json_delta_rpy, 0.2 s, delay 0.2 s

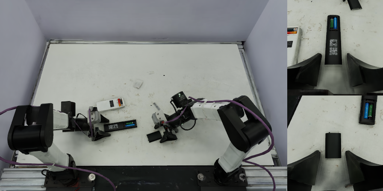R 186 -59 20, -28 78 -56, 94 33 -1, 59. L 218 175 19, 16 -94 -31, -98 -17 2, 65. Camera -164 12 939, 51 0 -86, -1 -100 0

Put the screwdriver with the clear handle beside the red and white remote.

{"right": {"position": {"x": -2.7, "y": -0.5, "z": 37.0}, "rotation": {"roll": -0.4, "pitch": 0.4, "yaw": -0.1}, "grip": 0.67}, "left": {"position": {"x": -0.2, "y": -0.9, "z": 26.2}, "rotation": {"roll": 0.2, "pitch": 0.0, "yaw": 0.0}, "grip": 0.73}}
